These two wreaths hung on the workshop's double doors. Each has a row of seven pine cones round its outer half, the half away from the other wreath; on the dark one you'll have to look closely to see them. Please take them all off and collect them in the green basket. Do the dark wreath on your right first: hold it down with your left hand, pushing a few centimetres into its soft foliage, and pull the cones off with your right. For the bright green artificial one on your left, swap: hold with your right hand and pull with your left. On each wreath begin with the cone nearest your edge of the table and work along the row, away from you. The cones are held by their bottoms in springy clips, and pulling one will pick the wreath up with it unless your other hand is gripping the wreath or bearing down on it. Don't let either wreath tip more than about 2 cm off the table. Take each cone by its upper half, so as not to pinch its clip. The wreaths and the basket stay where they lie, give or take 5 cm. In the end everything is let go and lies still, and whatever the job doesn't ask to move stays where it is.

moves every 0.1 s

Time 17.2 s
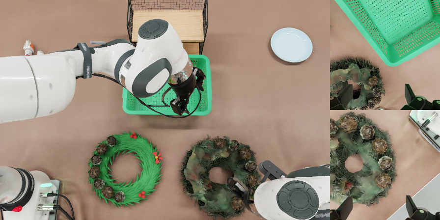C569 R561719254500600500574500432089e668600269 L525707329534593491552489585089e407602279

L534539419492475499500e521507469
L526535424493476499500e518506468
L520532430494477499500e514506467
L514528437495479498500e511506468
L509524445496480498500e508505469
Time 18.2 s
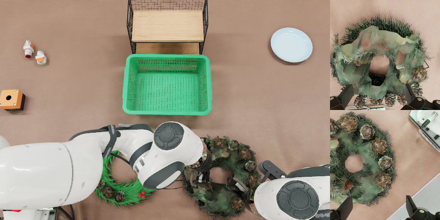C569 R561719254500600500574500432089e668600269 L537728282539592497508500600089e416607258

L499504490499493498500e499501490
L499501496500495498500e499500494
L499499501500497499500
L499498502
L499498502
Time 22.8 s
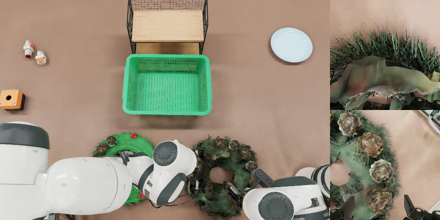C569 R563744254504600504569501428084e642594263 L537756280541591498503500600089e432620259

R498500499 L498509500
R498500499 L498509500
L498509500
L498509500
L498509500
L498509500
L498509500
L498509500
L498509500
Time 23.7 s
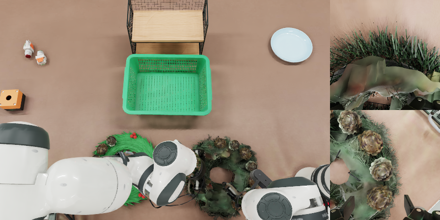C569 R562744253504600504569500428084e641594263 L537756280542591498503500600089e432620259

L498509500
L498509500
L498509500
L498509500
L498509500
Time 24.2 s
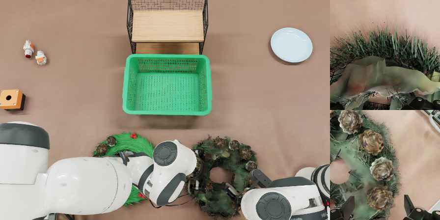C569 R562744253504600504570500428084e640594263 L537756280542591498503500600089e432620259

R501499501500500500460 L498509500
R501499501500500500460 L498509500
R501499501500500500460 L498509500
R501499501500500500460 L498509500
R501499501500500500460 L498509500
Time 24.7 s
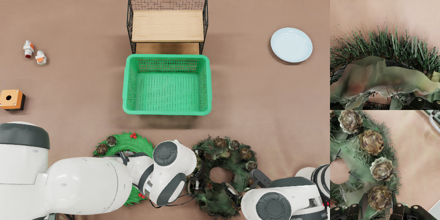C569 R562744253504600504570500429041e640594263 L537756280542591498503500600089e432620259

R501499501500500500460 L498509500
R501497501500500500462 L498509500
R501497501500500500462 L498509500
R501497501500500500462 L498509500
R501497501 L498509500
R501497501 L498509500
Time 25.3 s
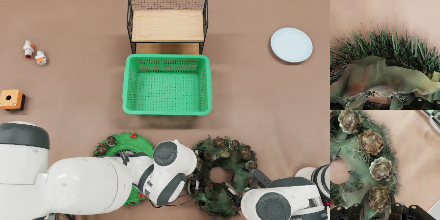C569 R562744253504600504570500429039e640594263 L537756280542591499503500600089e432620259

R501497501 L498509500
R501497501 L498509500
R501494501 L498509500
R501490501 L498509500
R501486501 L498509500
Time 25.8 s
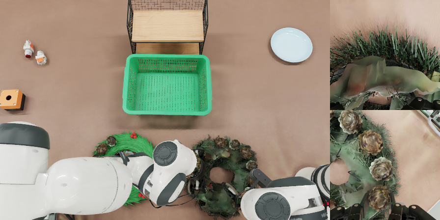C569 R563743254506600504570499429039e641594263 L537756280542591499503500600089e432620259

R501484500 L498509500
R500486499 L497509499
R498488499499501503490 L497509499
R497490498499501503490 L496509498
R497492497499500503490 L496509498
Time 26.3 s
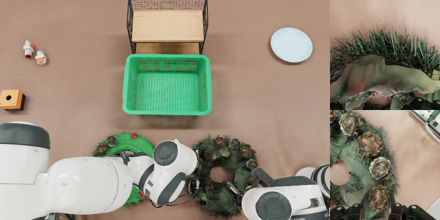C569 R563741254507600505570499429039e644594263 L538756281542591499503500600089e432621259

R497493497499500503490 L496509498
R497493497499500503490 L496509498
R497493497499500504490 L496509498
R498494497499500503490 L496509498
R500496497 L496509498
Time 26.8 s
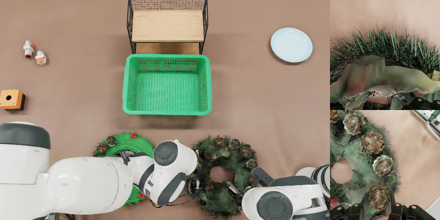C569 R562740254505600505570500429039e646594263 L538756281542591499503500600089e432621259

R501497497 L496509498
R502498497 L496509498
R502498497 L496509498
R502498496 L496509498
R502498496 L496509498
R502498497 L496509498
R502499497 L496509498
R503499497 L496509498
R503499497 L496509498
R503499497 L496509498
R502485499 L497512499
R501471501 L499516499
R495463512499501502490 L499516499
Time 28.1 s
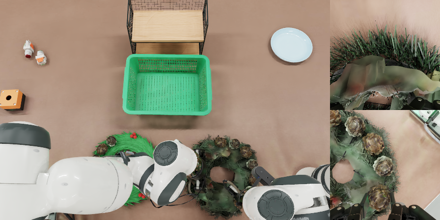C569 R562737255506600504570499429039e649595263 L538756281542591499503500600089e432621259

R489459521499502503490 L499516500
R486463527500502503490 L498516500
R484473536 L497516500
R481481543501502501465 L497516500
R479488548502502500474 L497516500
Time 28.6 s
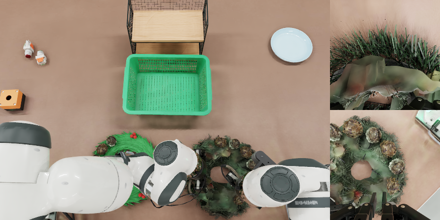C569 R558725264502600501568499427007e660597264 L538756281542591498503500600089e432621259

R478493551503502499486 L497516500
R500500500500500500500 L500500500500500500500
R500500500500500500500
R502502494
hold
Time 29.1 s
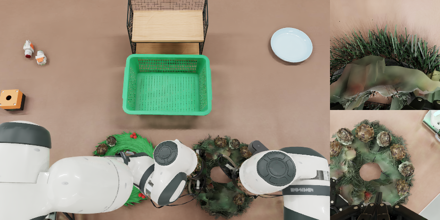C569 R556722268501600500569499427000e660597263 L538756281542591498503500600089e432621259

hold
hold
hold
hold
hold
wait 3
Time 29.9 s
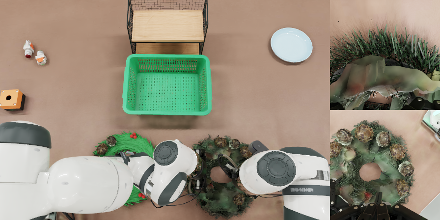C569 R556723268501600500568499426000e660597263 L538756281542591498503500600089e432621259

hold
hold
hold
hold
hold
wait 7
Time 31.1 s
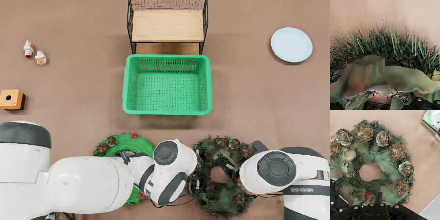C569 R556723269501600500567499426000e660597263 L538756281542591498503500600089e432621259

R505502493501498500519 L500508500
R509504485501497499519 L500516500
R513508478502496499540 L500516500
R516510473502495499527 L499516500
R515514473501494499540 L499516500
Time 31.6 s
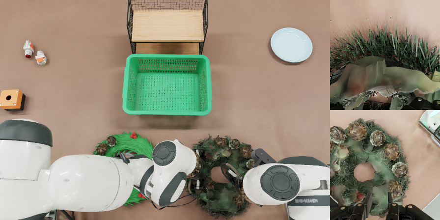C569 R559725263503600503571501429036e661598263 L538756281544590498503500600089e433621260

R514518475501494500531 L498516500
R511524480500495500530 L498516500
R509528484499495499521 L498516500
R506523488498497498509 L498516500
R503524490498498497500 L498516500
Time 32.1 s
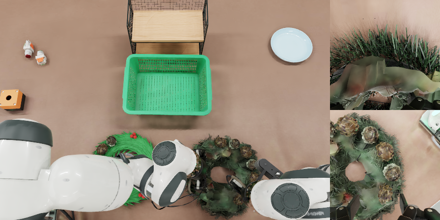C569 R563732259500600507575504435070e660597264 L539756281544590498503500600089e433621260

R500525490498499497500 L498516500
R498526490498499496500 L498516500
R499523491498500496500 L498516500
R499521493498500496500 L498516500
R498519495498500496500 L498516500
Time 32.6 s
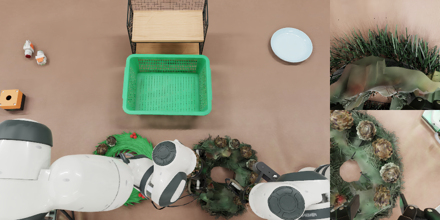C569 R563738258501600506577503436070e653596264 L539756281544590498503500600089e433621260

R498518496498501497500 L498516500
R498517497499501497500 L498516500
R498518498499501497500 L498516500
R499518498499501497500 L498516500
R499515499499501497500 L498516500
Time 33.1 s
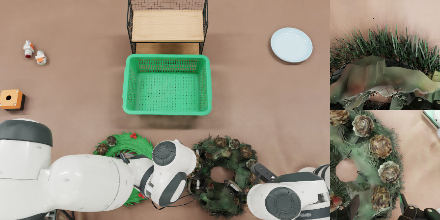C569 R563741257501600505577503436070e648595263 L539756281544590498503500600089e433621260

R499513500499501497500 L498516500
R499510500 L498516500
R498508500 L498516500
R498507500 L498516500
R498507500 L498516500
R498507500 L498516500
R498507500 L498516500
R498507500 L498516500
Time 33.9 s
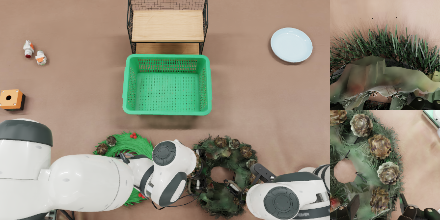C569 R563742257502600505576502435070e646594263 L539756281544590498503500600089e433621260

R498507500 L498516500
R497505499 L498516500
R497503498 L498516500
R496501498 L498516500
R496500498 L498516500
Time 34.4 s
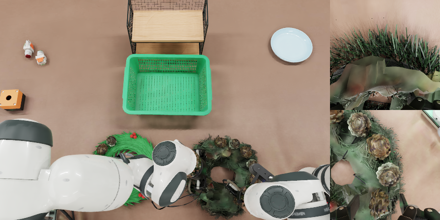C569 R564744257503600505576501435070e643594263 L539756281544590498503500600089e433621260

R497499499 L498516500
R497499499 L498516500
R497499499 L498516500
R497499499 L498516500
R497499499 L498516500
R497499499 L498516500
R498499500 L498516500
L498516500
L498516500
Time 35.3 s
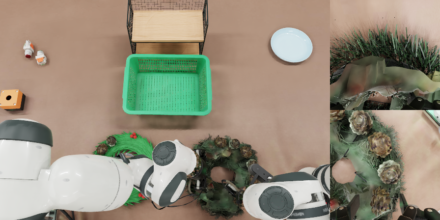C569 R563744257503600504576501435070e642594263 L539756281544590498503500600089e433621260

L498516500
L498516500
L498516500
R501500500500499499460 L498516500
R501500500500499499460 L498516500
R501500500500500499460 L498516500
R501500500500500499460 L498516500
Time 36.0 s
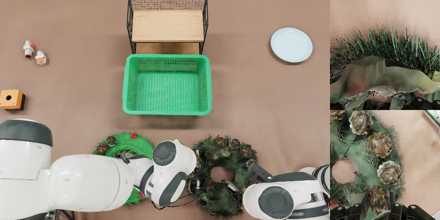C569 R562744257503600505576501435036e642594263 L539756281544590498503500600089e433621260

R501500500500500500463 L498516500
R501500501500500500466 L498516500
R502501501500500500466 L498516500
R502501501500500500466 L498516500
R502501501 L498516500
R502501501 L498516500
R502501501 L498516500
R502501501 L498516500
R502497501 L498516500
R502493501 L498516500
R502488501 L498516500
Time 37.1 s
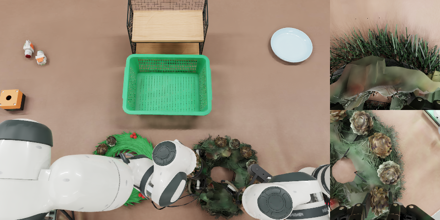C569 R562743257504600505576500435033e642594263 L539756281544590498503500600089e433621260

R502484501 L498516500
R501485501500500501468 L498516500
R501486501500500502469 L498516500
R501488501500500502470 L498516500
R501489501500500502470 L498516500
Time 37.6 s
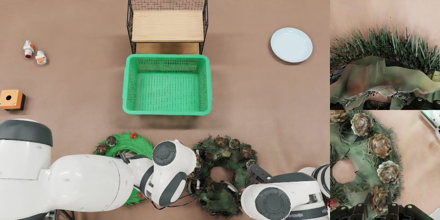C569 R562742257506600505576499435030e643594263 L539756281544590498503500600089e433621260

R501489501 L498516500
R501489501 L498516500
R501489501 L498516500
R501490501 L498516500
R501490502 L498516500
R501490501 L498516500
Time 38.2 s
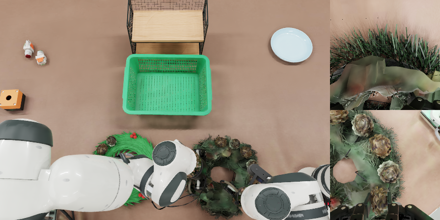C569 R562742257506600505576499435030e644594263 L539756281544590498503500600089e433621260

R501491501 L498516500
R502492501 L498516500
R502493501500500502472 L498516500
R503494501499500502472 L498516500
R503494501499500502472 L498516500
R503494501 L498516500
R503494501 L498516500
R503494501 L498516500
R504495500 L498516500
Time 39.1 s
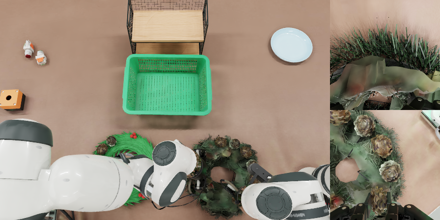C569 R562740257504600505576500435028e645594263 L539756281544590498503500600089e433621260

R504496499 L498516500
R504498498 L498516500
R504500497 L498516500
R503501497 L498516500
R503501496 L498516500
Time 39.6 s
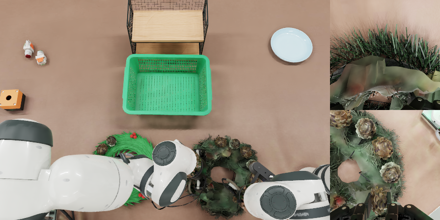C569 R562739258503600506576501435028e648595263 L539756281544590498503500600089e433621260

R502501496 L498516500
R502501496 L498516500
R502501496 L498516500
R502501496 L498516500
R502501496 L498516500
R502501497 L498516500
R502501497 L498516500
R501501498 L498516500
L498516500
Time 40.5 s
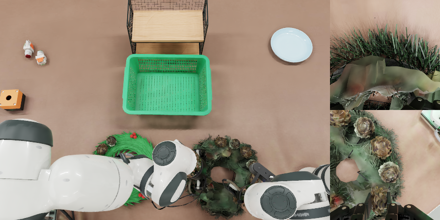C569 R563739257503600505576501435028e649595264 L539756281544590498503500600089e433621260

L498516500
R500487501500499500490 L498516500
R499473502 L498516500
R491461516500498501490 L498516500
R482452529499497502490 L498516500
R477459539499497502490 L498516500
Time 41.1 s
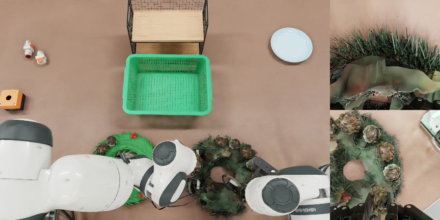C569 R561730260504600503578499437028e657596264 L539756281544590498503500600089e433621260

R475470548500497501490 L498516500
R476482550502497500490 L498516500
R475491552503497499490 L498516500
R474495553504497498490 L498516500
R474499551504497497490 L498516500
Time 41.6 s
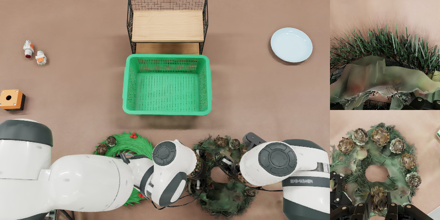C569 R554722275499600501580501440028e660597265 L539756281544590498503500600089e433621260

R473502553503497497490 L498516500
R471505554503496496490 L498516500
R471506554503496496490 L498516500
R469507556503496497490 L498516500
R468508557503496497490 L498516500
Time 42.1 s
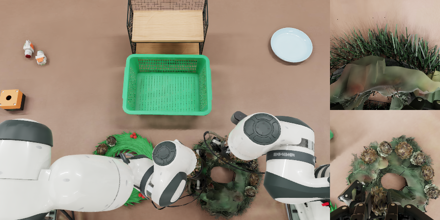C569 R548720290499600500583501444028e651595267 L539756281544590498503500600089e433621260

R469508556503496497490 L498516500
R469509557504496497490 L498516500
R469509559504496497490 L498516500
R470510557504496497490 L498516500
R470510559504496497490 L498516500
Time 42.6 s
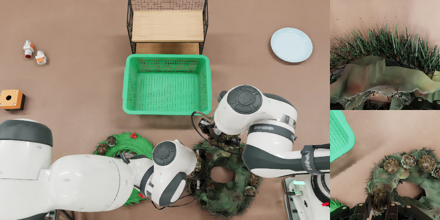C569 R540719304499600500586501448028e640594271 L539756281544590498503500600089e433621260

R470510560504496497490 L497516500
R471511559504496497490 L497516500
R471511560503496497490 L497516500
R471512560503496497490 L497516500
R472512558503496496490 L497516500
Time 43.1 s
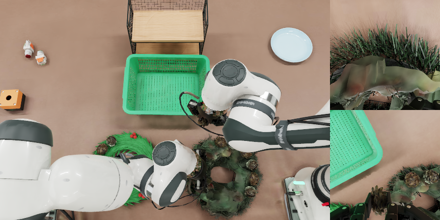C569 R531717321498600501588502453028e629594275 L539756281544590498503500600089e433621260

R472512557502497496490 L497516500
R472513557501497496490 L497516500
R473513554501497496490 L497516500
R473514555500497497490 L497516500
R472515555500497497490 L497516500
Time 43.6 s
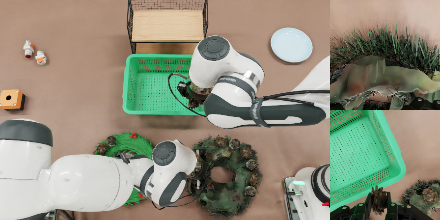C569 R524716337498600502591503458028e618596280 L539756281544590498503500600089e433621260

R473515553499498497490 L497516500
R473519554499498497490 L497516500
R473524555499497497490 L497516500
R474527553500497496490 L497516500
R475537551500498496490 L497516500
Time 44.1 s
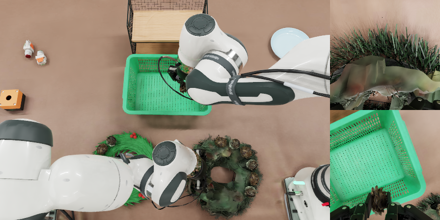C569 R516716352498600502593503462028e608601286 L539756281544590498503500600089e433621260

R476545548500498497490 L497516500
R478548544499498497490 L497516500
R479555541500498498490 L497516500
R479559538501498499490 L497516500
R479560534501498500490 L497516500
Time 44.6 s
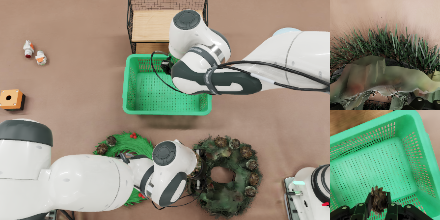C569 R511727363499600502594502466028e596608293 L539756281544590498503500600089e433621260

R482565527501498501490 L497516500
R485565522500498501490 L497516500
R489562518 L497516500
R491553515500499500490 L497516500
R493547513 L497516500
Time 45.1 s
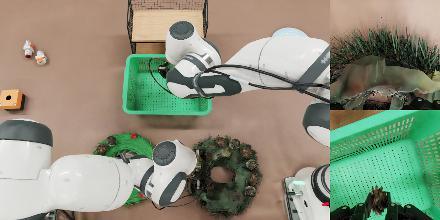C569 R508742368498600503595503469028e588616298 L539756281544590498503500600089e433621260

R493542511 L497516500
R494539510 L497516500
R495537509 L497516500
R496536509 L497516500
R496535509 L497516500
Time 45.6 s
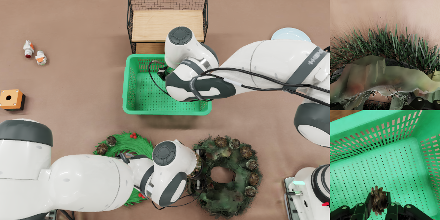C569 R507748368498600503595503469028e586618300 L539756281544590498503500600089e433621260

R496532509 L497516500
R498530507498500499525 L497516500
R501528505498500498525 L497516500
R502528504497501498525 L497516500
R502527504497501498518 L497516500
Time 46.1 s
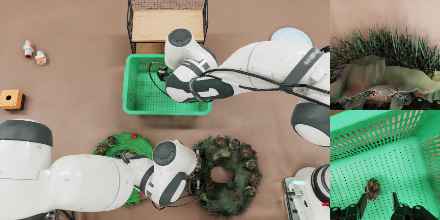C569 R507750368499600503595502469050e585619300 L539756281544590498503500600089e433621260

R502526504497501498500 L497516500
R501525505 L497516500
R500524505 L497516500
R499524505 L497516500
R499524505 L497516500
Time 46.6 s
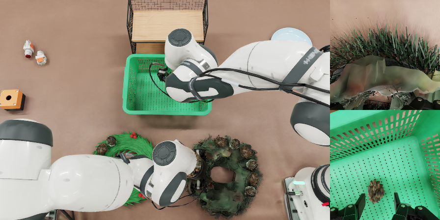C569 R508751368499600502595502469052e585620301 L539756281544590498503500600089e433621260

R500523505 L497516500
R500521504 L497516500
R500519503 L497516500
R500518502 L497516500
R501518502 L497516500
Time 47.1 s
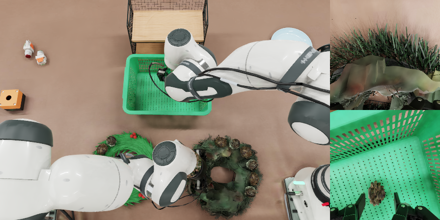C569 R507752368499600502595501469052e584621301 L539756281544590498503500600089e433621260

R501518502 L497516500
R501517503 L497516500
R500514503 L497516500
R500512503 L497516500
R500511502 L497516500
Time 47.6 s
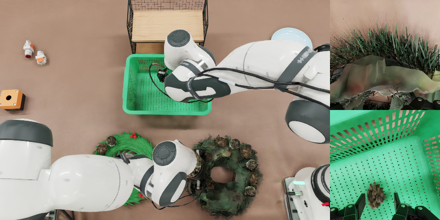C569 R508754368500600501595500469052e584622302 L539756281544590498503500600089e433621260

R500509502 L497516500
R500507502 L497516500
R500504501 L497516500
L497516500
L497516500
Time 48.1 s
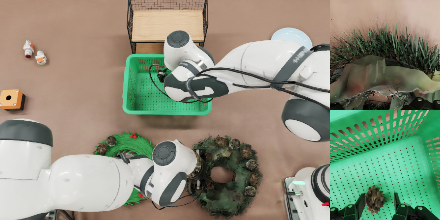C569 R508757369500600500595500468052e583623303 L539756281544590498503500600089e433621260

L497516500
L497516500
R500484499 L497516500
R500470499501501500500 L497516500
R504449494502502499500 L497516500
R509433489503503498500 L497516500
R519427477505505496500 L497516500
R528428467507506495500 L497516500
